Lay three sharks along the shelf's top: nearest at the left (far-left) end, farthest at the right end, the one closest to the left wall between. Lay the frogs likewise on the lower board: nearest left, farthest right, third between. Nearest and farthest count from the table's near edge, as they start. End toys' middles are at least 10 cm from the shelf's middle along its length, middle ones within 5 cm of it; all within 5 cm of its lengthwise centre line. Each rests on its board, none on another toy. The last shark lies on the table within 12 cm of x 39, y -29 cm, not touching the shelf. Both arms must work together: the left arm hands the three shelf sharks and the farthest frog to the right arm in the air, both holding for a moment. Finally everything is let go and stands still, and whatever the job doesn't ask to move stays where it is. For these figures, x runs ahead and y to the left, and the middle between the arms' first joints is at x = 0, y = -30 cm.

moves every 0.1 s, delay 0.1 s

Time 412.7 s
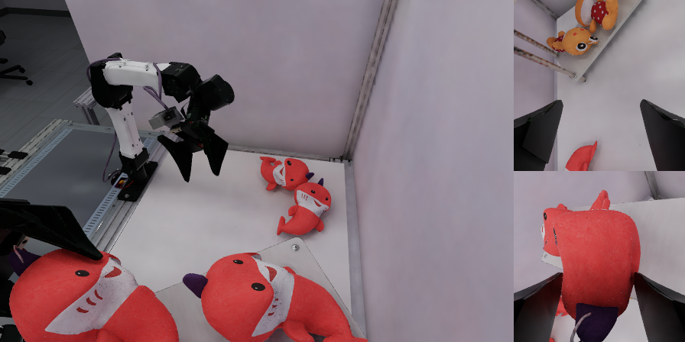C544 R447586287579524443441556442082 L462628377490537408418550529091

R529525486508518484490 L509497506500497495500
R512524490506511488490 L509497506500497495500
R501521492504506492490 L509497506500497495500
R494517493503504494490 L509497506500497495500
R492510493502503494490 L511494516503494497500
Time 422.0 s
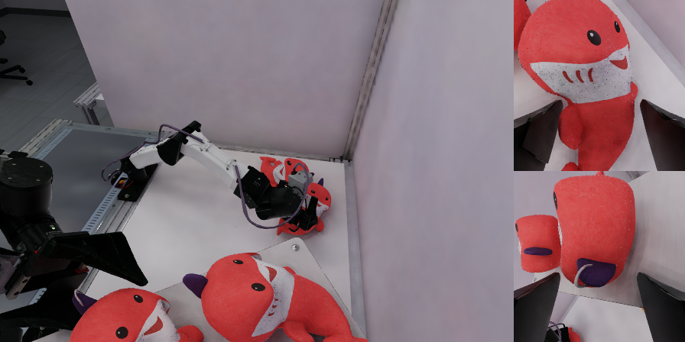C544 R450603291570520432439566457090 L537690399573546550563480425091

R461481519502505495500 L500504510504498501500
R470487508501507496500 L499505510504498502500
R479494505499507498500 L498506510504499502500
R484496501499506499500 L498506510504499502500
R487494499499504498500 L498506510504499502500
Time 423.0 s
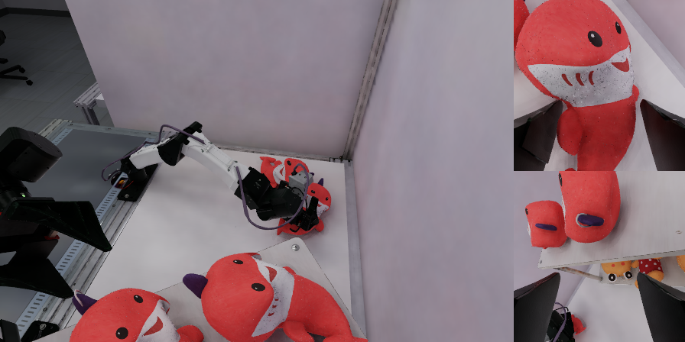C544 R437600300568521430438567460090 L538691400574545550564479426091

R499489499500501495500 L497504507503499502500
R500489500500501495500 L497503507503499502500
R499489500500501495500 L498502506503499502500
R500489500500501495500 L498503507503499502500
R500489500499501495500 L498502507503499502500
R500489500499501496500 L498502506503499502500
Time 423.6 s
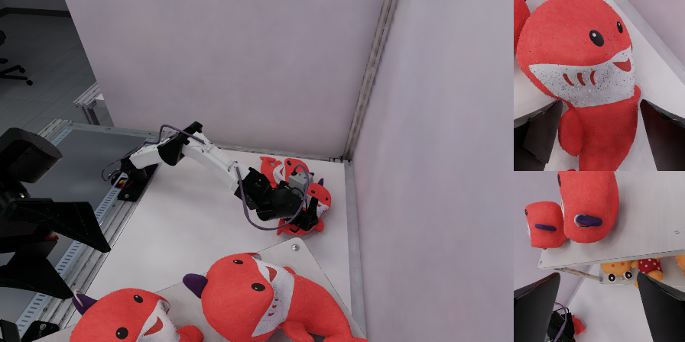C544 R437600300568521430438568460090 L538691400573545550564480426091

R500489500499500496500 L498502506503499502500
R500489500500500496500 L498502507503499502500
R500489500500500495500 L498502507503499502500
R500489500500501495500 L498502507503499502500
R500489500500501495500 L498502506503499502500
R500489500500501495500 L498502506503499502500
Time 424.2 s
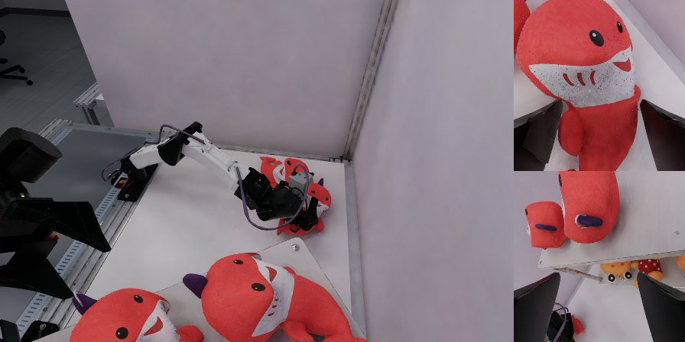C544 R437600300568521430438567460090 L538691400573545551564480426091

R500489500500501495500 L498502506503499502500
R500489500500501495500 L498503506503499502500
R500489500500501495500 L498503506502499502500
R500489500500501496500 L498503505502499502500
R499489500500501496500 L498503505502499502500
R500490500500500496500 L498503505502499502500
R500493500499500497500 L498503505502499502500
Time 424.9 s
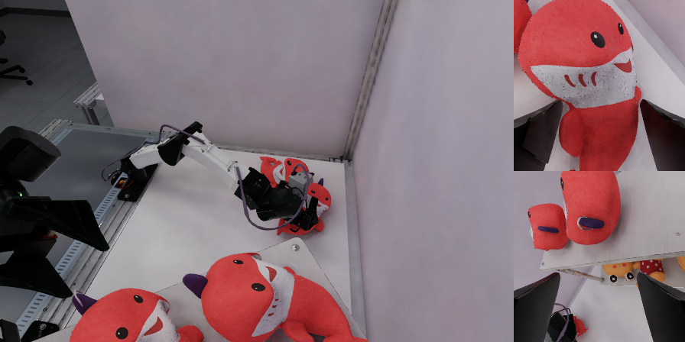C544 R437599299568520429439568461090 L538691400573545551564480426091

R500494500499500497500 L498503505502499502500
R500494500499500497500 L498502504
R499494500 L499502503
R499494500
R499495500
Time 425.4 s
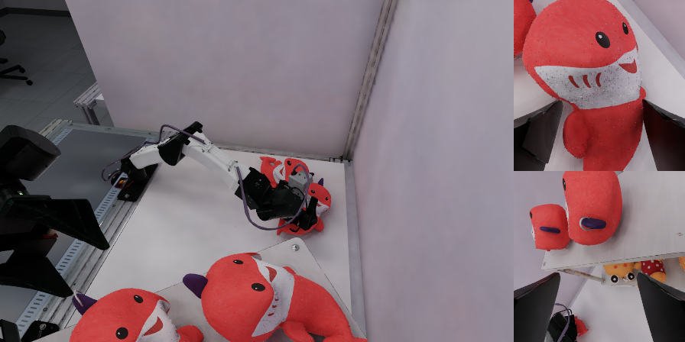C544 R437599300568520429439569460090 L537692402572545552565482426091

R499495500
R500500503504497499500 L500500501501500500460
R500504506509494500500 L500500501501500500460
R502513517515484502500 L500500501501500500460
R503521526521474505500 L500500500500500500460
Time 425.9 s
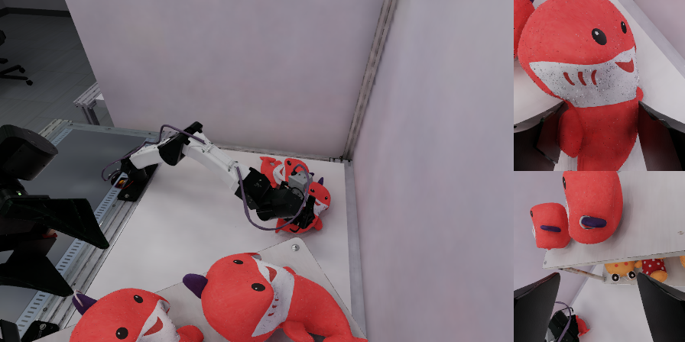C544 R437599300570522432440570461090 L537692402572545552565482426074

R506524539519462505500 L500500500500500500460
R509519548517454502500 L500500500500500500460
R511514559508446497500 L500490500
R513508564502442491500 L500480501
R511503565495442484500 L499458501
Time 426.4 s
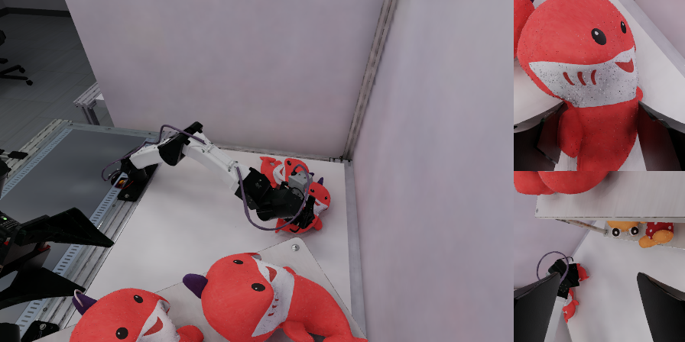C544 R435612308586539468450572452090 L537692402572546553565483426073

R507496563491442477500 L500438501
R502492559486445471500 L490418496502509505490
R498487554484447465500 L477409493506518512490
R494486548481451460500 L461420490511529522490
R491485544480453456500 L452422484512538526490
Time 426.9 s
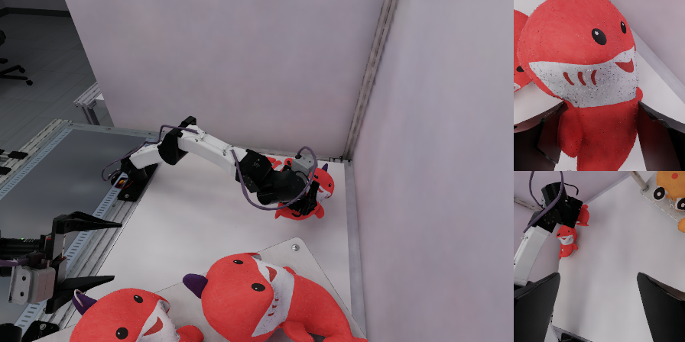C544 R435623323595526518495568426090 L536674402572548551561491421073

R487487538478457453500 L448429479512544527490
R483488534476460450500 L446437475512548526490
R480491529475463448500 L444448471512552525490
R478493525474466446500 L443456471512554524490
R478494520476471448500 L443459471511556521490
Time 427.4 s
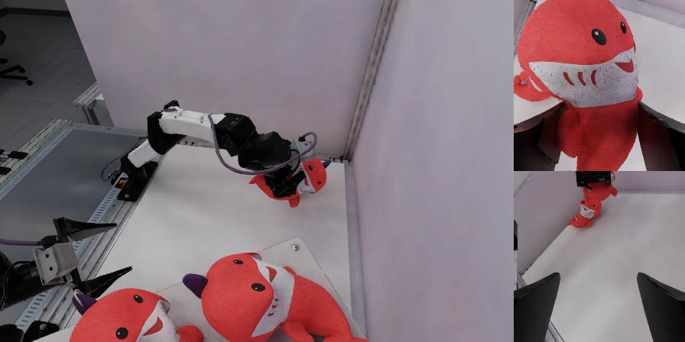C544 R432632333584502555550539423090 L521655398571565527518520404073

R477494517478475450500 L444458472510556518490
R479490514482480457500 L444458472508558514490
R481487511486484462500 L443459472506559512490
R485483508490488471500 L443461471504560510490
R488484505494491479500 L442463471503560508490
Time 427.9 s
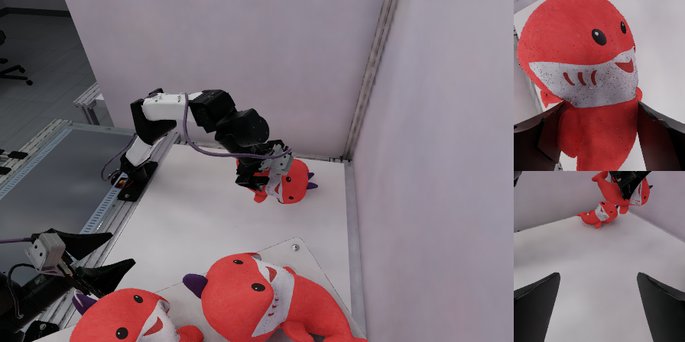C544 R427637337566487574574499433090 L504646392560580498455532417073

R491485504497494485500 L441468470502561506490
R493488503498495488500 L440471470501562505490
R494490503499496490500 L438471470498562503490
R494492503499496492500 L438470470496563501490
R494493502499497493500 L435471470493563499490
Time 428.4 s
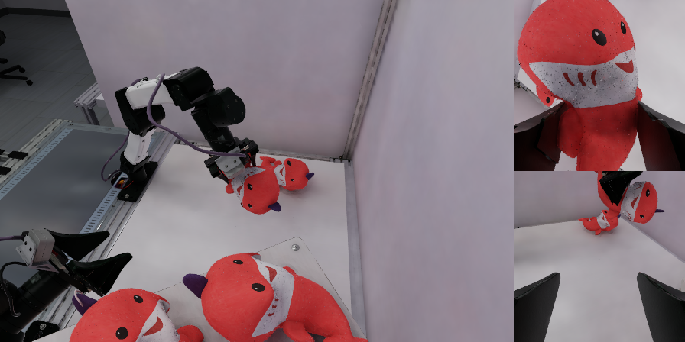C544 R426635337562483577576489436090 L487638386541586471412530464073

R495494502499497493500 L434471469491563497490
R495494502499497493500 L432472469488562496490
R495495502499497494500 L431472468485562495490
R495495502499497494500 L430476468482561494490
R495495502499497494500 L428479468479561494490
